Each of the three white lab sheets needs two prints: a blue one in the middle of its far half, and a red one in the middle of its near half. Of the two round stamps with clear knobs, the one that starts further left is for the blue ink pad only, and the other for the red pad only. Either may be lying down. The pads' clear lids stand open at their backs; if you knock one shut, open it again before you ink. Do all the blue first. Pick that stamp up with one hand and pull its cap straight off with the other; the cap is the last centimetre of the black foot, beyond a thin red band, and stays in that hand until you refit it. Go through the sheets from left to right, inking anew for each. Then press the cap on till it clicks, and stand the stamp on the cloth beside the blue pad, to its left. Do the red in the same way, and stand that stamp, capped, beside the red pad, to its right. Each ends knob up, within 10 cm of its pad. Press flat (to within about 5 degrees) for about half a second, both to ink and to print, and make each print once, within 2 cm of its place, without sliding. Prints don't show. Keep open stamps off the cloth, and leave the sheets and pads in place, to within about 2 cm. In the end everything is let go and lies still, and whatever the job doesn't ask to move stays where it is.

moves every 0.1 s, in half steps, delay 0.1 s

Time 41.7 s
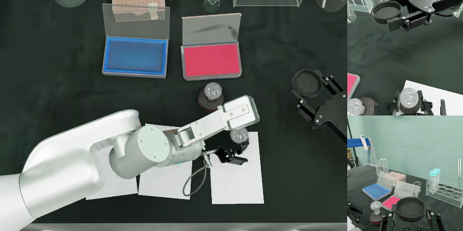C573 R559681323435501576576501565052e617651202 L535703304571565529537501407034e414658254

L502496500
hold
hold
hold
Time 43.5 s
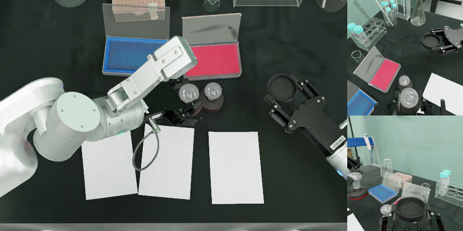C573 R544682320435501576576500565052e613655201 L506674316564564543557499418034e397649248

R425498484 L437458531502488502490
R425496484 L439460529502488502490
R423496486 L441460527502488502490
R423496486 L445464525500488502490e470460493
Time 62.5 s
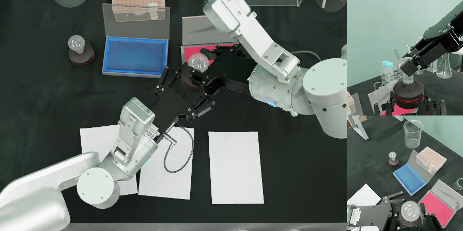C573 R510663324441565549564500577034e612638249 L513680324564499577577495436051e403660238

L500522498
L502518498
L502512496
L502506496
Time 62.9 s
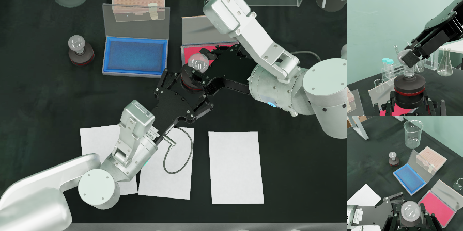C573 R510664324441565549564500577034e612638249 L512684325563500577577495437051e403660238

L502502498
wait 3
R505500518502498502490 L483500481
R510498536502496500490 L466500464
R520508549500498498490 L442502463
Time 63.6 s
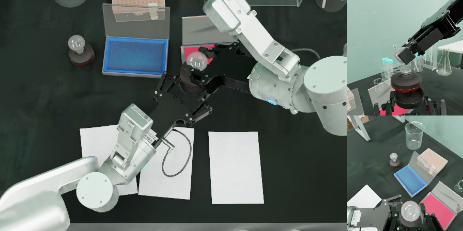C573 R510663327440564548562500578034e612637249 L510683321564500577577495436051e400659236

R518512549500496500490 L431500471
R518516547e499478514 L429500479
R516528543500496498490e497482512 L428498493
R516536539502496498490 L424496504
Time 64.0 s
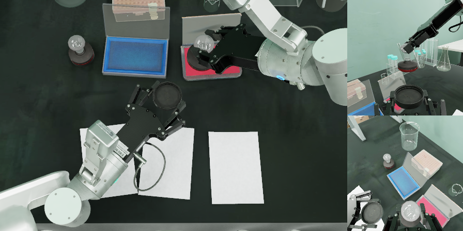C573 R513666335438564546560500580034e611634252 L499683317564500577577495436051e392653231

R516542535500496500490 L422494510
R513548529500496500490 L424494510
R513552527500496498490 L424494512
R511554524 L424496512
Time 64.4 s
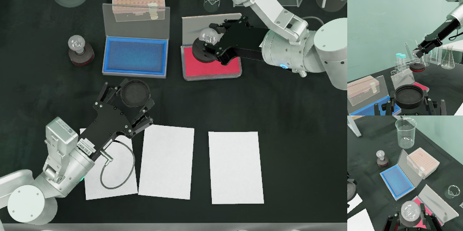C573 R515675342437563544557499582034e610634254 L483682318564500577577494436051e384644227

R511556524498496498490 L422496512
R511556524500494500490 L420496512
R511556524 L420496512
R513558521498498498490 L421496514
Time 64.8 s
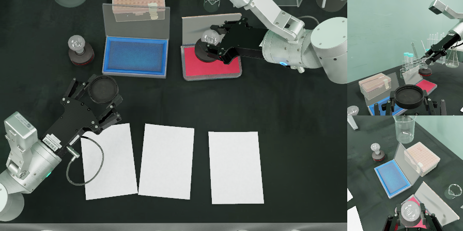C573 R517683346435563543554499584034e607636255 L470682319564500577577494436051e380637225

R509560518498496498490 L421494514
R509556518 L427494513
R506536510 L454496508
R504536504500498500490 L468498508
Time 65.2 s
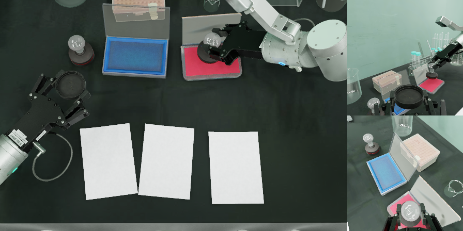C573 R519693350435564541552499585034e604638257 L457681321564500577577494436051e377631223

R504538504 L472496505
R506544500 L470496507
R504534500 L476496505
R502528500 L480496505
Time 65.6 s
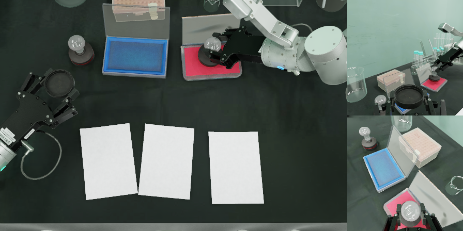C573 R519699351434563541552499586034e603640258 L452681321564500577577495436051e376629222

R502522500 L484498505
R504518498 L490496504
R506516496 L494496504
R506518496 L496496504
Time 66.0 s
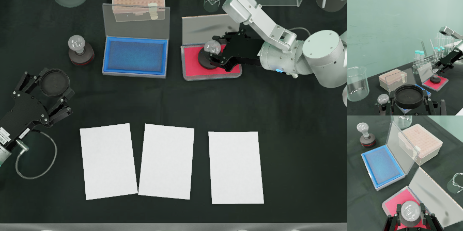C573 R520703351434563541552499586034e602641258 L450681322564500577577495436051e376628222

R508520496 L496498502
R508518496 L496498502
R506514496 L496498502
R506514496
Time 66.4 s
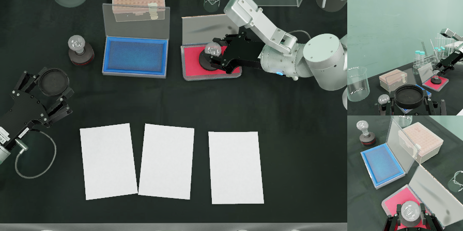C573 R520704350433562541551499586034e602641257 L450680322564500577577495436051e375628222

R506514496
R506514496
R506512496
R506512496
R506512496
R506512498
R506512498
R506512496
R506512496
R506512496
R506512496
R506512496
R506512496
R494490504
R484466511
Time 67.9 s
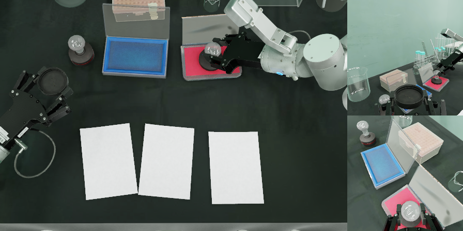C573 R520704350434563541551499586034e602641257 L450680322564500577577495436051e375628222

R467458488500496498490
R454454464502492502490
R454464450502492502490
R456476450502494502490
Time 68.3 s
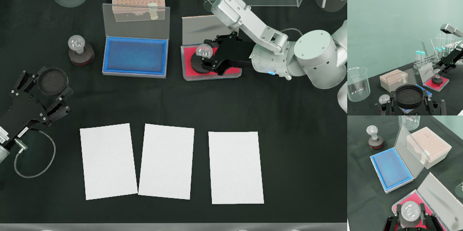C573 R513698345434565538549499587034e603640257 L450680322564500577577495436051e375628222

R451484444500492502490
R451490440500492502490
R451490442502492502490
R451492438500492502490
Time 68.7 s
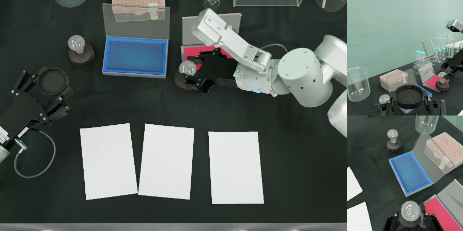C573 R504697334432564535545498590034e604641255 L450680322564500577577495436051e375628222

R451492438500494502490
R451494440500494502490
R449494438500492502490
R449492440500492502490
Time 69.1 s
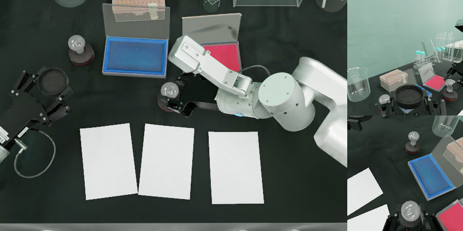C573 R497697323431564533542499591034e604643254 L450680322564500577577495436051e375628222

R447492438500492502490
R447492438500492502490e488526493
R447492438500492502490e486526493
R449490440500494504490
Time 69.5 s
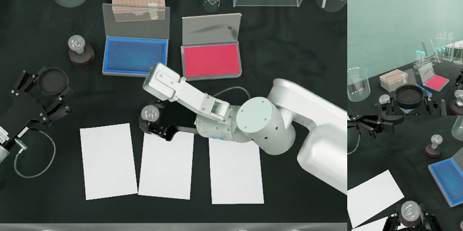C573 R487697311429565529537499593034e602647253 L450680322564500577577495436051e375628222

R449490438500492502490
R449492436500492502490
R447490438500492502490
R449492438500492502490
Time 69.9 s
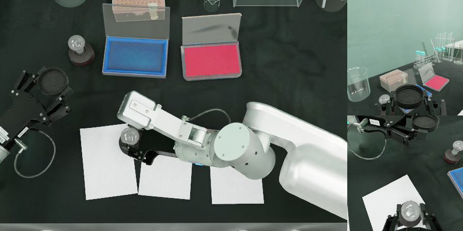C573 R478696300428565526533499594034e599651253 L450680322564500577577495436051e375628222

R447492438500492502490
R466492462
R475508471
R479524479500498502490
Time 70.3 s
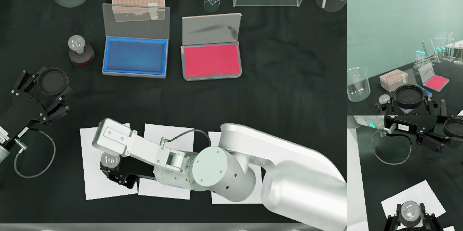C573 R471696290427564523529499596034e595654253 L450680322564500577577495436051e375628222

R477528471
R483522479500498502490
R485514487
R496512494
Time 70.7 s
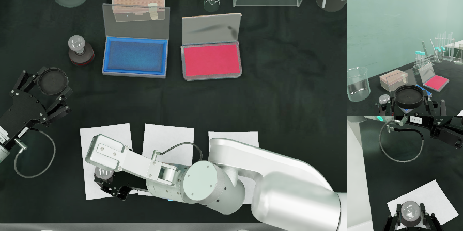C573 R467702285426564522528499596034e593657252 L450680322564500577577495436051e375628222

R500510498
R504512500
R504508502
R504508502
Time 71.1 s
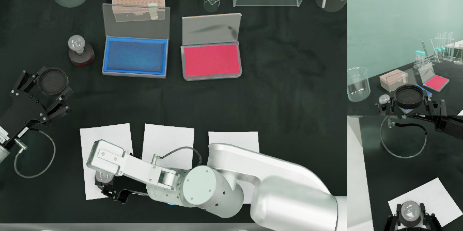C573 R467705285426564522528499596034e593658251 L450680322564500577577495436051e375628222

R502508502
R504510500
R504508500
R504508500
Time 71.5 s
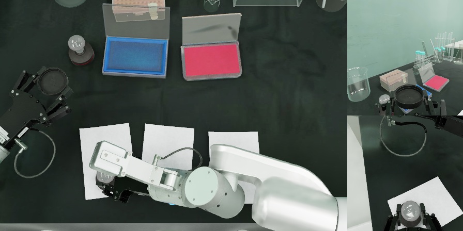C573 R468705285426563522528499596034e593658251 L450680322564500577577495436051e375628222

R504508500
R504508500
R504508500
R504508500
R504508500
R504508500
R504508500
R504508500
R504508500
R504508500
R504508500
R504508500
R504508500
R499484514
R495462528
R514462549
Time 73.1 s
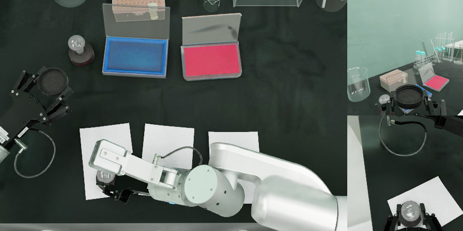C573 R468705286426564521528500596034e593657251 L450680322564500577577495436051e375628222

R531470561504504502490
R547484566502508500490
R545482564502508502490
R545482566502508502490
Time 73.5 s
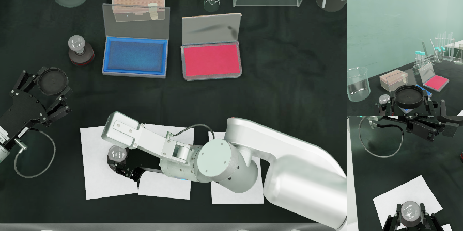C573 R475701297427565524531500595034e597653253 L450680322564500577577495436051e375628222

R545484564502508502490
R545484564502508502490
R547484564502508502490
R545482562502508502490
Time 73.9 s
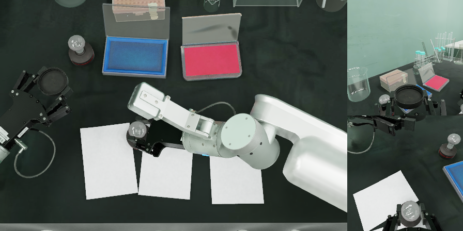C573 R484701307428565527535500594034e600649253 L450680322564500577577495436051e375628222

R545482562502508502490
R545480564502508502490
R545482564504508500490
R545480564504506502490
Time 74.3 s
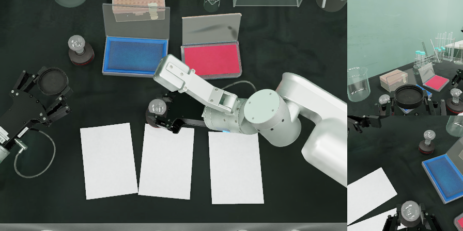C573 R494699320430565531540500592034e603645253 L450680322564500577577495436051e375628222

R545480564502506502490
R547482566502508500490
R543480564504508502490
R545480564504508502490e500496504
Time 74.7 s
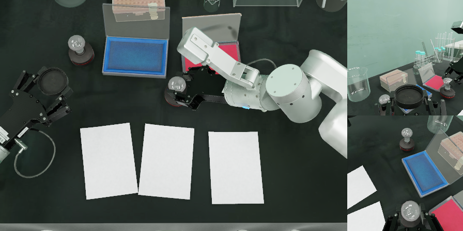C573 R502698330431565533543500590034e604643254 L450680322564500577577495436051e375628222

R545482562502508502490
R543482560502508502490
R543482562502506502490
R543480562502506502490
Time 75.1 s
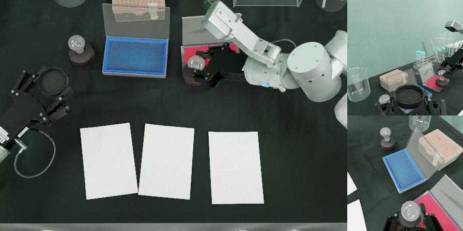C573 R512697341433565537548500588034e604642255 L450680322564500577577495436051e375628222

R535508552504506502490
R526536539
R517542521500502500490
R510532508
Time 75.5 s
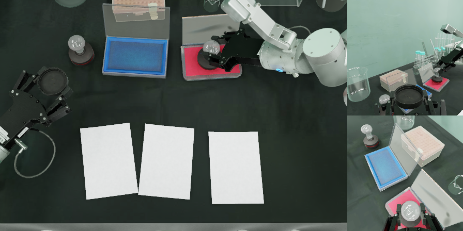C573 R520702350434564540551499586034e602642257 L450680322564500577577495436051e375628222

R504522500
R502514496
R502510496
R502510496
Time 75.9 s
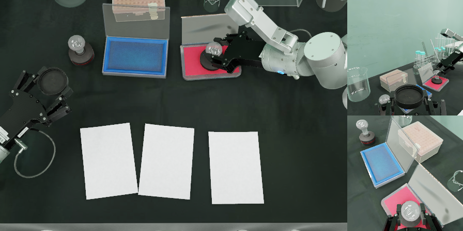C573 R520704351434563540551499586034e601643257 L450680322564500577577495436051e375628222

R502510496
R502510496
R502510496
R490488502
R480466509
R471456481500496500490
R468452453504492504490
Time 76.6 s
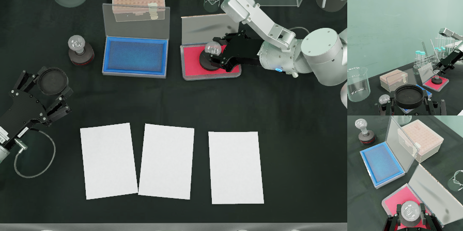C573 R519702350435565539551499586034e601642257 L450680322564500577577495436051e375628222

R473462443502490504490
R475478441502492502490
R471484437502492502490
R471488431500492502490
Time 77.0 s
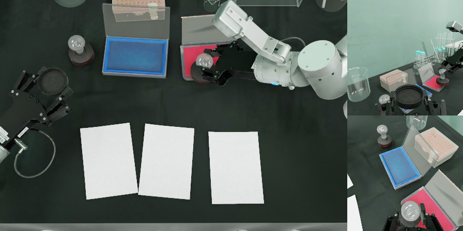C573 R514698339433564536547499589034e606641253 L450680322564500577577495436051e375628222

R473490433502492502490
R471488431502492502490
R471490431500492502490
R471490431500492502490e513510473
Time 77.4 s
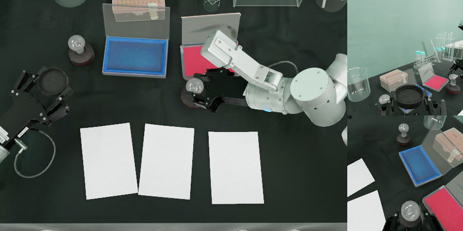C573 R509697325431564533542499591034e610642248 L450680322564500577577495436051e375628222

R471492429502492502490e511512473
R471490431502492502490
R473490431500490502490
R473490431500490502490
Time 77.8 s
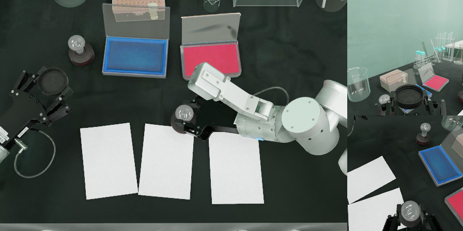C573 R504697311429564529537499593034e612643244 L450680322564500577577495436051e375628222

R473490433502492502490
R471490431502492502490
R471492429500492502490
R473492431500492502490
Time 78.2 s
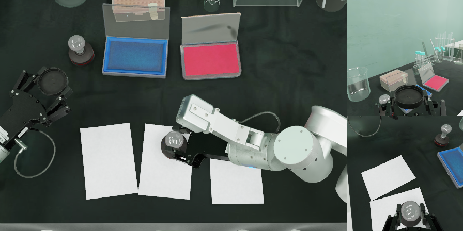C573 R499696298427564525532499595034e614643240 L450680322564500577577495436051e375628222

R475514441502492500490
R478534449502494500490
R480534459
R491524476
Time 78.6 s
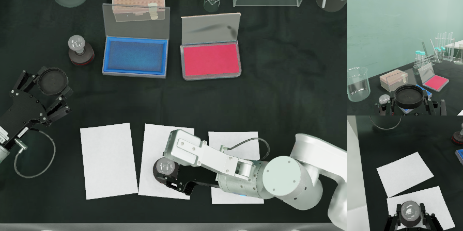C573 R496701287427565523528498596034e614645238 L450680322564500577577495436051e375628222

R500518492
R504518500
R504516500
R502510500
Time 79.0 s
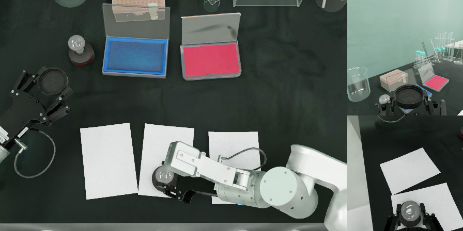C573 R495705285426563522528498596034e614646237 L450680322564500577577495436051e375628222

R504508500
R504508500
R504508500
R504508500
R504508500
R501484514
R495462528
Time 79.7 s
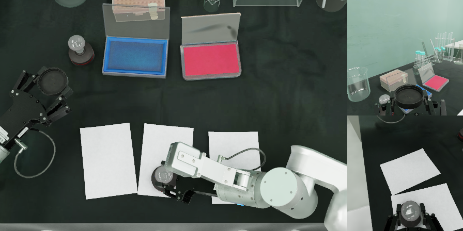C573 R495706285426564522528499596034e614646237 L450680322564500577577495436051e375628222

R495464526
R493474514
R494488502
R494490502
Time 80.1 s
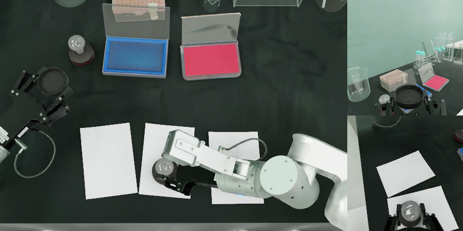C573 R495702288427565522528499596034e613646239 L450680322564500577577495436051e375628222

R494490502
R496490502
R496492502
R498496502
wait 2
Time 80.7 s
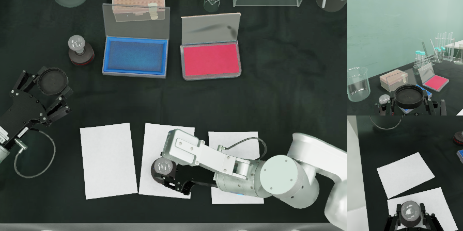C573 R495701288427564522528499596034e613646239 L450680322564500577577495436051e375628222

hold
R509496528500502502490
R521492555500506500490
R529494569500508498490
R527492567500508500490
R527492571502510500490
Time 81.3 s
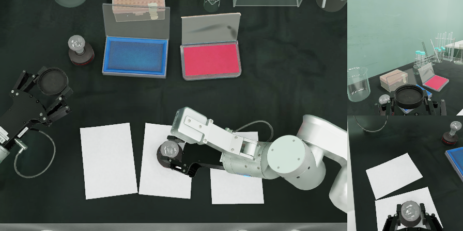C573 R499700298427564524531500595034e613645241 L450680322564500577577495436051e375628222

R525494567502508500490
R525494567500508500490
R527492571500508500490
R527492569500508500490
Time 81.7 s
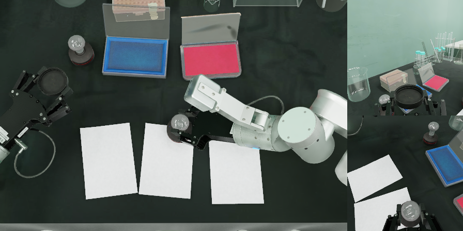C573 R503699311428564528536500593034e612644244 L450680322564500577577495436051e375628222

R527492569502510500490
R527492571502510498490
R525492565500508498490
R525492567500508500490
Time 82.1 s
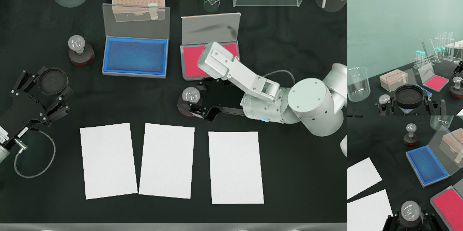C573 R509697324430564532541499591034e610643247 L450680322564500577577495436051e375628222

R527492571500508500490
R527492567500508500490
R527492567502508500490
R527494571502510500490
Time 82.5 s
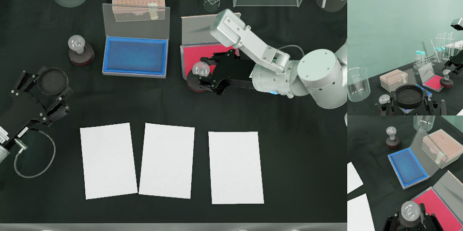C573 R514696337432564536546500589034e607642252 L450680322564500577577495436051e375628222

R527494569500510498490
R522522551500506500490
R520550539500504500490e473522511
R517556521
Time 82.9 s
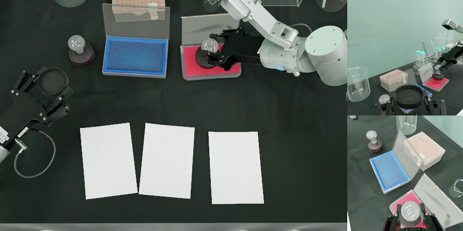C573 R519699350434563540550499586034e603643256 L450680322564500577577495436051e375628222

R510542506
R510534498
R510526494
R504514494
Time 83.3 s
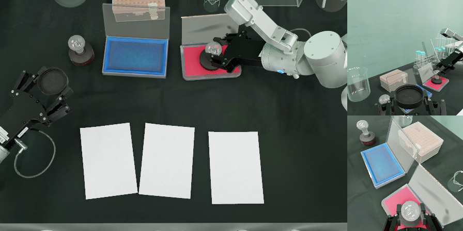C573 R520704351433563540551499586034e600645256 L450680322564500577577495436051e375628222

R504512496
R504512496
R504512496
R504512496
R494488502
R482466509
R489458480502496500490
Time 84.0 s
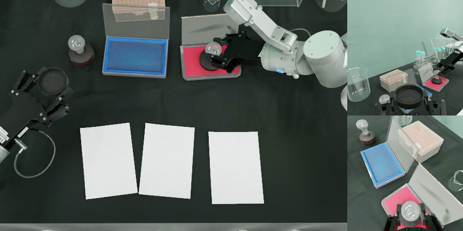C573 R520704351434564539551500586034e601645256 L450680322564500577577495436051e375628222

R500456452504492502490
R515472441500494500490
R515482439500494500490
R513490433502492500490
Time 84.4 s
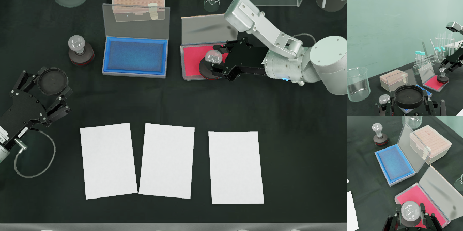C573 R520697341432564537547499588034e607643252 L450680322564500577577495436051e375628222

R515496431502492500490
R515494431500494500490
R515494429500494500490
R513494431500492502490
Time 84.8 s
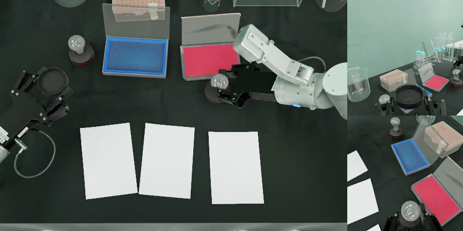C573 R522697327431564533542499591034e614640243 L450680322564500577577495436051e375628222

R513496429500492502490
R515496427500494500490
R513496429502494500490
R513496429502492500490
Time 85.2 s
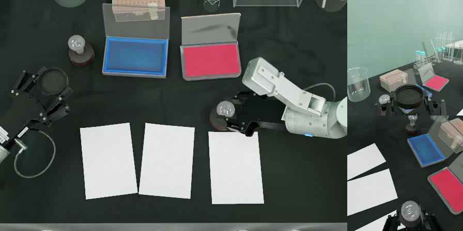C573 R525696313429564530538499593034e621635234 L450680322564500577577495436051e375628222

R515498427500492500490
R515498429500494500490
R515498429500494500490
R515498427500492500490
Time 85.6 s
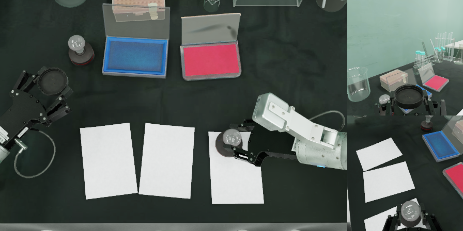C573 R527696299427563526533499594034e625629226 L450680322564500577577495436051e375628222

R515498429500492498490
R511522439500494498490
R510540447500496500490
R508542458498496500490
